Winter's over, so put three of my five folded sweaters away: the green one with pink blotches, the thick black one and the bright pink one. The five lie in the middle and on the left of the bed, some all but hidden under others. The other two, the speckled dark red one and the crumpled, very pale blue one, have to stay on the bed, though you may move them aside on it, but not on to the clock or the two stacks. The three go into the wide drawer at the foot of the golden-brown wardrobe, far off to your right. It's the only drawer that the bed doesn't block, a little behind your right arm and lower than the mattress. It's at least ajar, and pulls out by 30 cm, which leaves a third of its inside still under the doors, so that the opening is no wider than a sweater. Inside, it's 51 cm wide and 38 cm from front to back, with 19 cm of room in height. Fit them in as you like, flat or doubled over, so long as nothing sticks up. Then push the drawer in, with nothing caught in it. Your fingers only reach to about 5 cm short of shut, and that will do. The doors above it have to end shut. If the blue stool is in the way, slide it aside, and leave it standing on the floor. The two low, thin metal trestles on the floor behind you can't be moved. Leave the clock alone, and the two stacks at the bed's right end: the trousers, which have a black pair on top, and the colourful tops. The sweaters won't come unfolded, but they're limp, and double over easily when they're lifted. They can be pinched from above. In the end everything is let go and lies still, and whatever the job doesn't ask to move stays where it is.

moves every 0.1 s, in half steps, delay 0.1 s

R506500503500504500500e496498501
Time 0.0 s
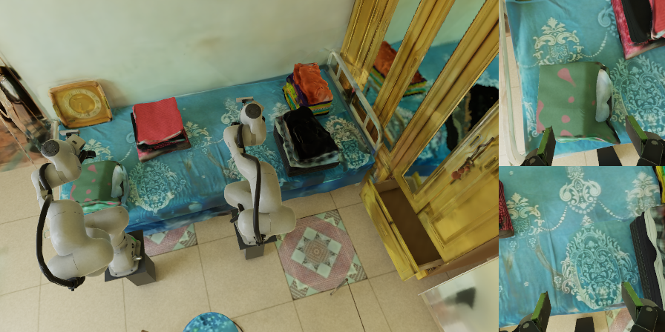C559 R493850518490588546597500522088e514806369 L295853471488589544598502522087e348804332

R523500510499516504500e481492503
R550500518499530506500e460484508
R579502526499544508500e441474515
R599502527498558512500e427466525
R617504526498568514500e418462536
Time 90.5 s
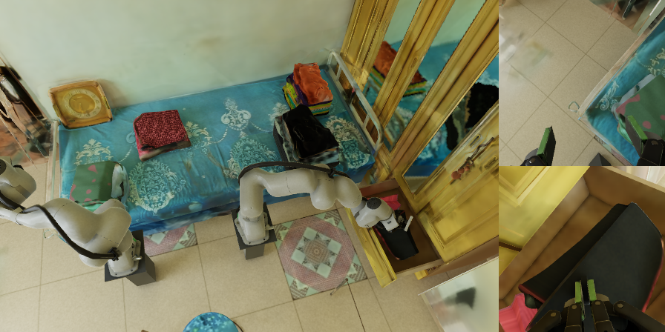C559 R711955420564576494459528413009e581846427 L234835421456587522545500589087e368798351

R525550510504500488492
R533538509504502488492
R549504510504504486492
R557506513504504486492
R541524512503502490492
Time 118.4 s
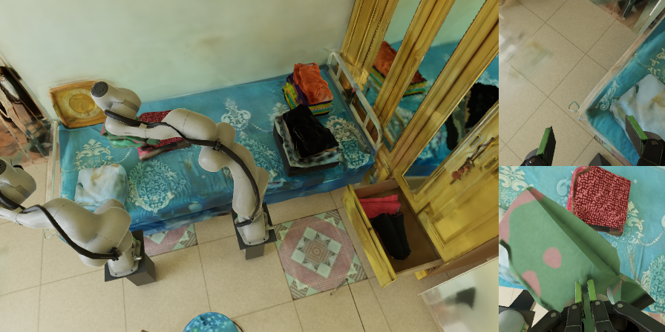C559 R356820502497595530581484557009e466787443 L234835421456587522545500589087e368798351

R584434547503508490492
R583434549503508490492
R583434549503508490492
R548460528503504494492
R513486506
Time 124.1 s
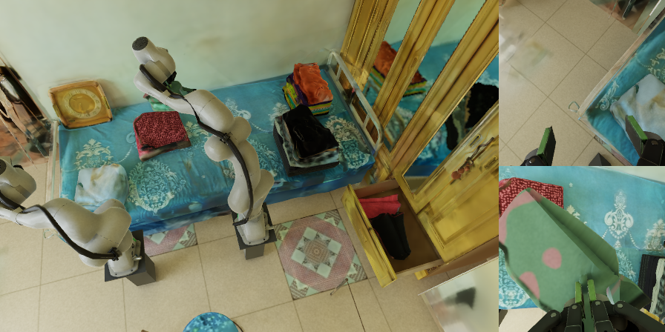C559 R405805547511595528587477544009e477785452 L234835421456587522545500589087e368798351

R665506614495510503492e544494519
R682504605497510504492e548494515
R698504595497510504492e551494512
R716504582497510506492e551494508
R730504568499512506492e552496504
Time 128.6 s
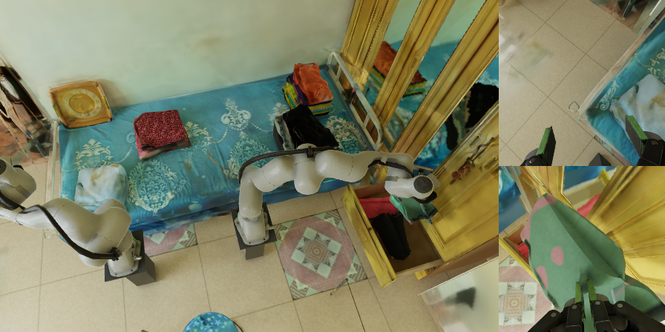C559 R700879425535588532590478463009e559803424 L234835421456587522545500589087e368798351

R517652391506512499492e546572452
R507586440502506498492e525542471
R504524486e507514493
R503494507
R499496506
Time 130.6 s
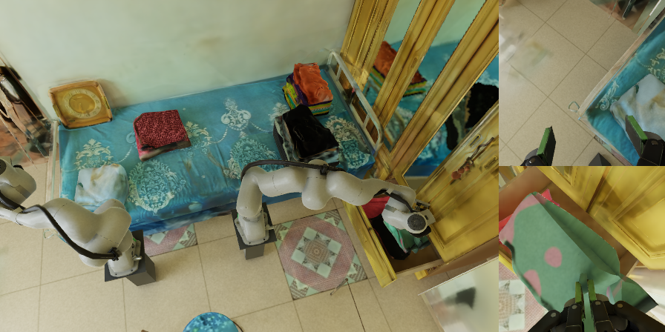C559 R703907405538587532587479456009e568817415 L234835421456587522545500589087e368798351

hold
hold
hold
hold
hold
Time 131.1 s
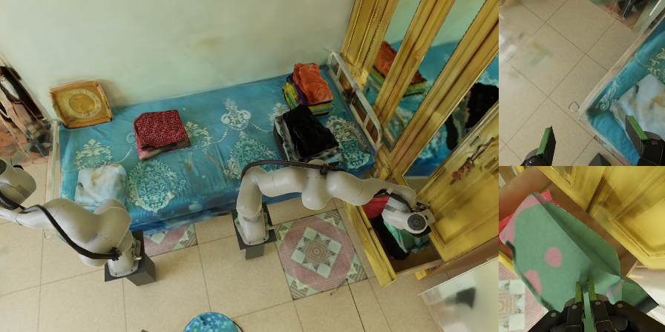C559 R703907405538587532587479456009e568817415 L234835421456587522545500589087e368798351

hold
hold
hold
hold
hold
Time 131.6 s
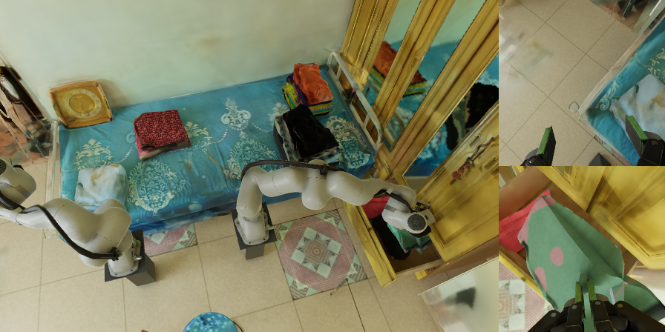C559 R703907405538587532587479456009e568817415 L234835421456587522545500589087e368798351

hold
hold
hold
hold
hold
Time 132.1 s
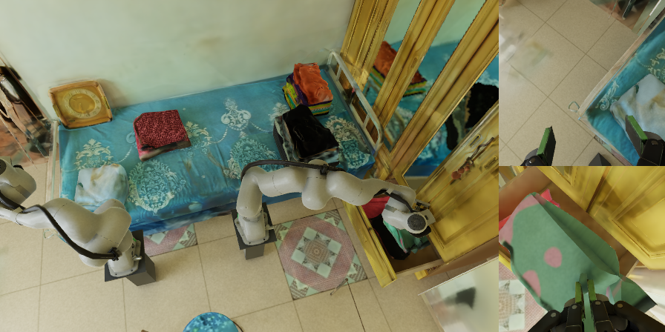C559 R703907405538587532587479456009e568817415 L234835421456587522545500589087e368798351

hold
hold
hold
hold
hold
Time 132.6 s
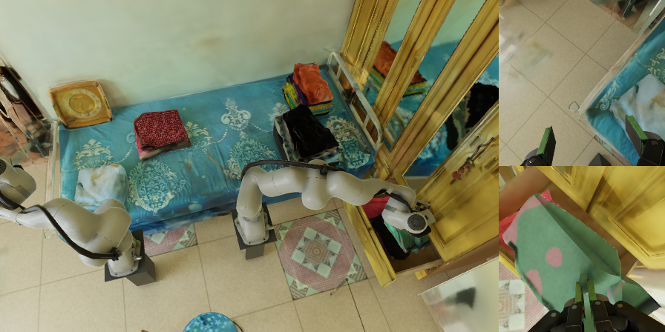C559 R703907405538587532587479456009e568816414 L234835421456587522545500589087e368798351

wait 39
R480522497502494500492
R461544492504486501492
R449558488506484499492
R471528493504490499492
R476530500505492497492
R473544502505490497492
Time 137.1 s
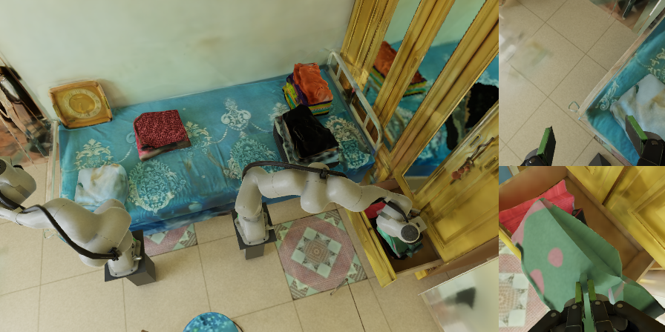C559 R695917403534586539592480465009e567817410 L234835421456587522545500589087e368798351

R464558495505490497492
R483560493503496494492
R499560504505498493492
R511566508505500493492
R520562503505500495492
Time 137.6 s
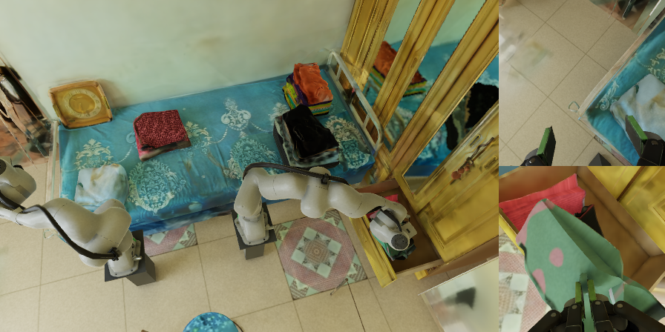C559 R690934403535583544592477468009e569822407 L234835421456587522545500589087e368798351

R531544509503500494492
R530548517
R526550512502500498492
R518552513
R505556509
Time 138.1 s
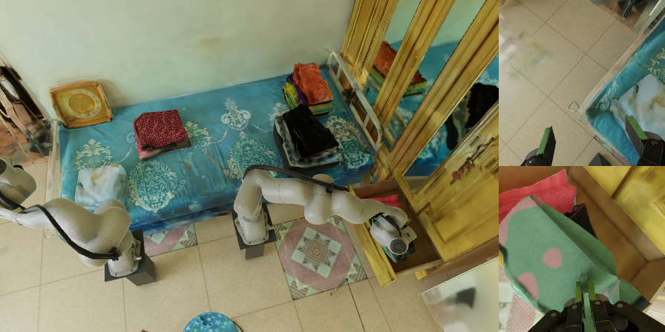C559 R699943404539580545591474467009e574833405 L234835421456587522545500589087e368798351

R497558510
R488562510
R480568509
R472572508499496506492
R467576507499496508492
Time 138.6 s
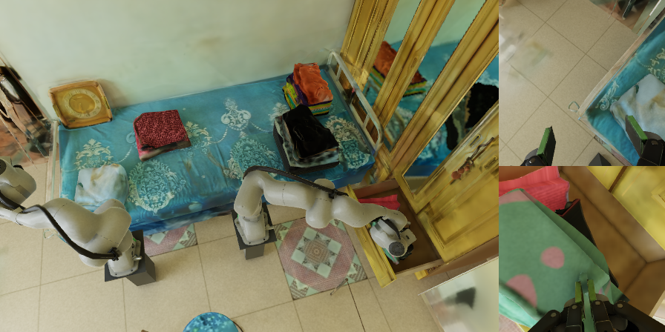C559 R703952404543579544589471466009e577843405 L234835421456587522545500589087e368798351

R455574505494496515492
R450568498489496519492
R471542493484500514500
R469544493482500513500
R465554493481500515500
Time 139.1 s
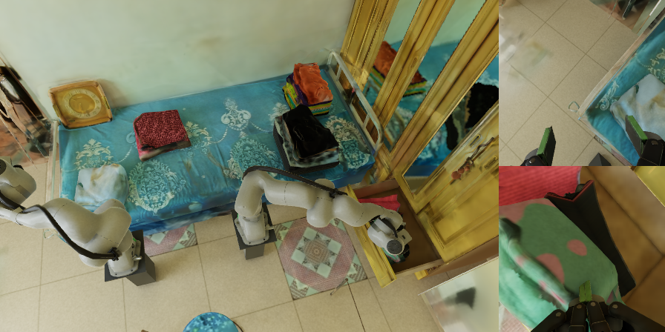C559 R699961405536585538592475469000e578846408 L234835421456587522545500589087e368798351

R500500500500500500500
R500500500500500500500
hold
R496508499
R496508501
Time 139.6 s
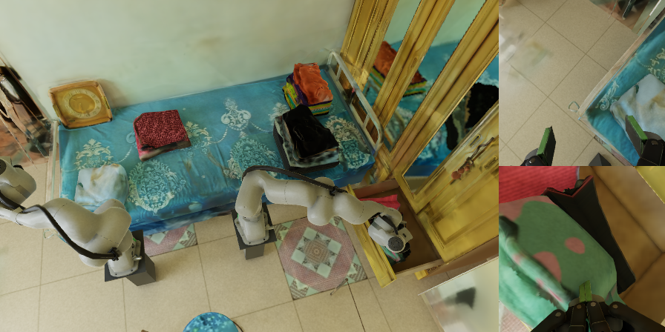C559 R700960405536586537592475469000e578846409 L234835421456587522545500589087e368798351

R494508497
R494508497
R496506499
R496506499
R496506499
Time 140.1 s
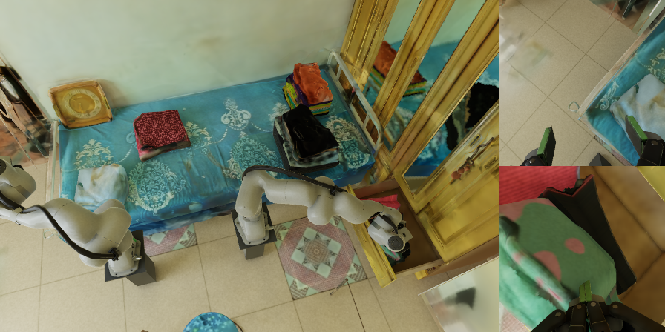C559 R700961405536586536592475469000e578845410 L234835421456587522545500589087e368798351

R496504501
R496504501
R496504501
R496504501
R473472502498500500500
R453442503496500497500
R428450505495502493500
R430476506494504487500
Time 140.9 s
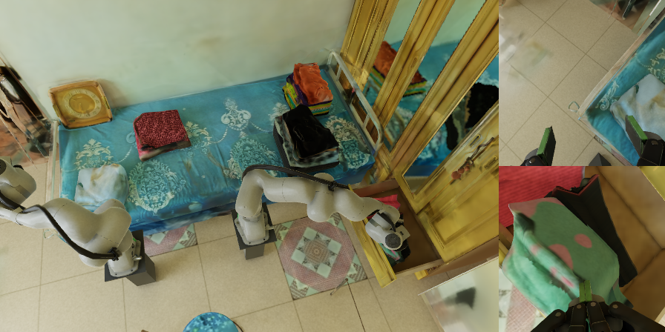C559 R692953405537586534591473469000e575835409 L234835421456587522545500589087e368798351

R433510504492504489500
R441514505494502489500
R428526507495500493500
R431538502495500493500
R461562506
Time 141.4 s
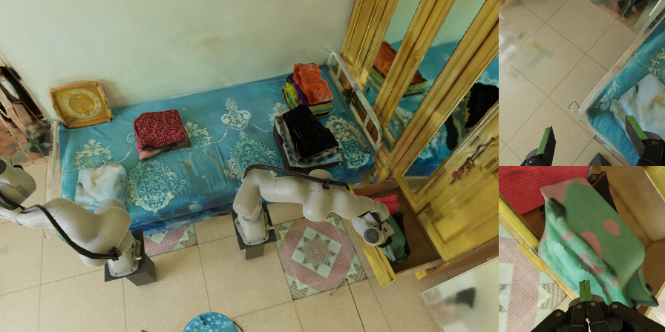C559 R676956404547584526587461469000e570824405 L234835421456587522545500589087e368798351

R500576512
R500500500500500500500
R500500500
R494494501
R505496505
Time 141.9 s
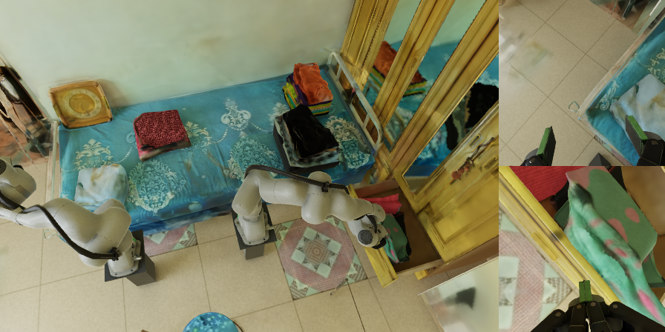C559 R674959403546585526587463469001e569824403 L234835421456587522545500589087e368798351

R508486501
R506490503
R504494503
R506494503
R506492503
R504494503
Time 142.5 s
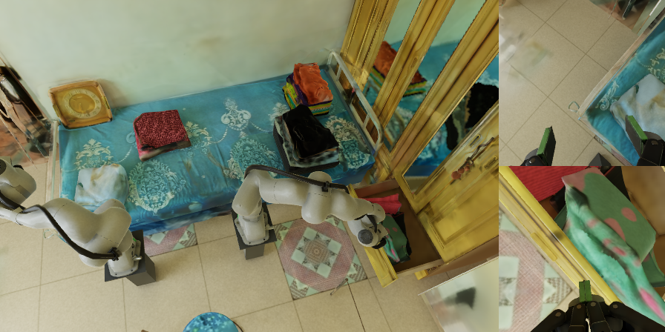C559 R674959403546585525587462469001e569824403 L234835421456587522545500589087e368798351

R502496502
hold
hold
R484506500
R466512497
R480520499
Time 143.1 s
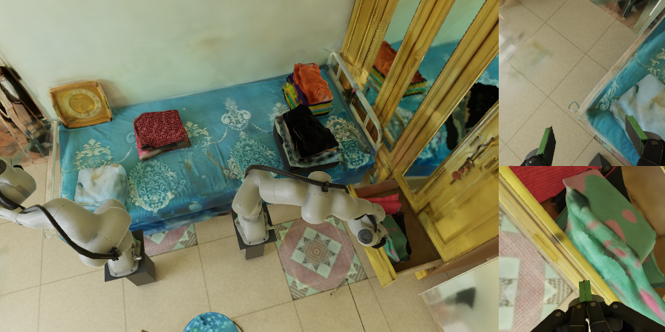C559 R673959403546585526587463469001e569824402 L234835421456587522545500589087e368798351

R508522503e503526478
R535516511e514530498
R537510508
R543498507
R543500511
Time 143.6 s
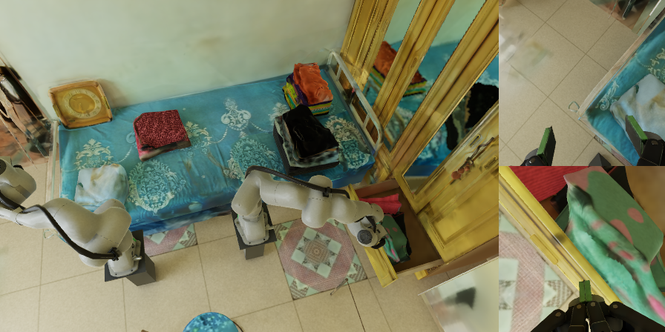C559 R677961405546585526587462469001e570828401 L234835421456587522545500589087e368798351

R535508509
R520506503
R520500503
R519500505
R523502506
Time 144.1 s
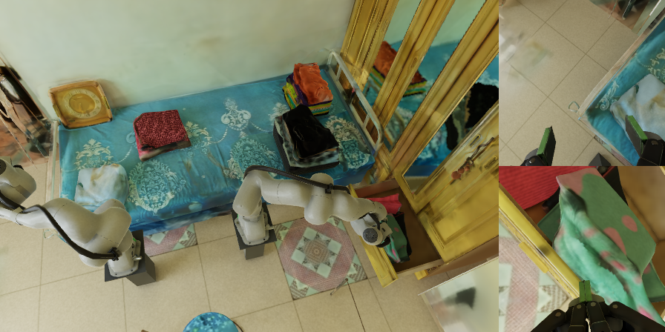C559 R682962406546585526587462469000e573831405 L234835421456587522545500589087e368798351

R521502507
R519502507
R519500507
R519502507
R513502506
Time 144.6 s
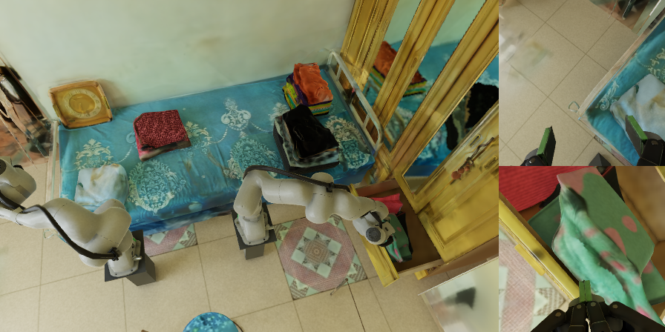C559 R686962407546585526587462469000e574833407 L234835421456587522545500589087e368798351

R508502503
R504500503
R504500503
R504500503
hold
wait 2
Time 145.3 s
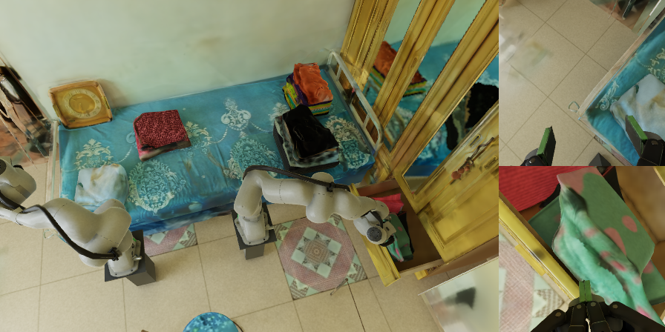C559 R687963408546585526587462469000e574832408 L234835421456587522545500589087e368798351

hold
hold
R486466522498498502500
R471432542495498503500
R474442565492500511500
R484482566490502515500
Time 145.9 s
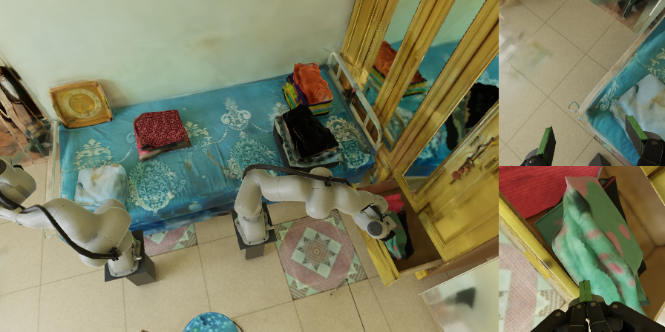C559 R685954414544586525588463471000e573827412 L234835421456587522545500589087e368798351

R496518564485502516500
R499508532491502509500
R499498534493502509500
R496498538492502513500
R496500566487502516500
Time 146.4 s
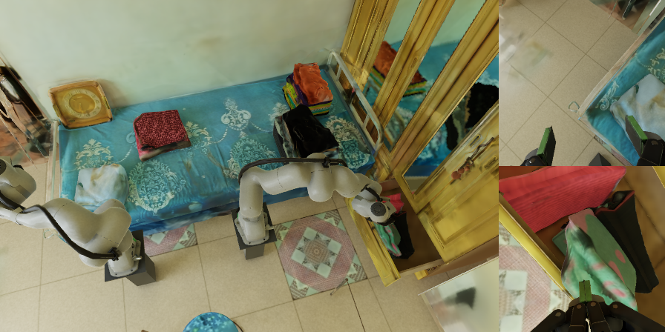C559 R684954429535592518592471473000e574824429 L234835421456587522545500589087e368798351

R499500546489502508500
R501524518491502507500
R506542513495502509500
R513550522495500505500
R514546512
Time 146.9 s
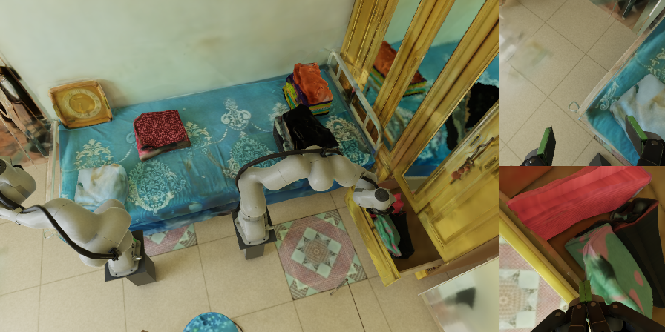C559 R684959442527596511594477474000e575829441 L234835421456587522545500589087e368798351

R508546487
R510544489
R506536485
R496524483
R488502484
